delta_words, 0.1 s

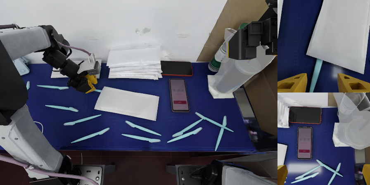R 271 242 230, -1 88 47, 100 0 1, 94. L -194 488 283, 57 81 -16, 6 -24 -97, 36. Camera 541, -1 89 45, 100 1 0

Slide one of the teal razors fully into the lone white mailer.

R right 0 tipaway 0 L left 5 up 11 away 3 tipnear 18 ccw 27 tipleft 5 open 1
